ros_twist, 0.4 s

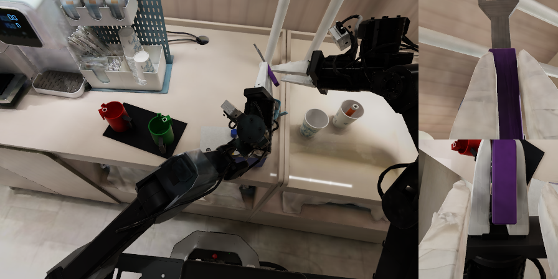R 472 -97 329, 37 80 -47, 22 -57 -79, 40. L 495 -65 312, 96 -6 28, -21 53 82, 17. Camera 69 30 762, 45 4 -89, 10 -100 0

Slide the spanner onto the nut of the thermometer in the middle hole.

right_twist: {linear: {x: 0.003, y: 0.012, z: -0.006}, angular: {x: 0.00, y: 0.01, z: 0.01}}
right_gripper: {position: 0.000}
left_twist: {linear: {x: 0.000, y: 0.000, z: 0.000}, angular: {x: 0.00, y: 0.00, z: 0.00}}
left_gripper: {position: 0.000}
